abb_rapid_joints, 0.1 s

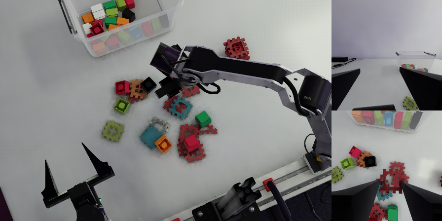R joints 42 115 84 -46 8 31, 329 -28 82, 24 4 -97, 18 -98 0, 46. L joints 4 1 1 -4 1 1, 239 304 196, 100 5 -7, 5 -100 -2, 88. Camera -57 186 1381, 24 -11 -96, -41 -91 0
T_ROB_R: MoveAbsJ [41.9,115.5,83.7,-45.8,7.7,30.9], vmax, fine, tool0;
T_ROB_R: g_MoveTo 45.8;
T_ROB_L: MoveAbsJ [4.1,1.0,0.9,-3.6,0.7,0.9], vmax, fine, tool0;
T_ROB_L: g_MoveTo 87.8;

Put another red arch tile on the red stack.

T_ROB_R: MoveAbsJ [38.5,111.7,79.2,-44.6,8.1,31.7], vmax, fine, tool0;
T_ROB_R: g_MoveTo 33.5;
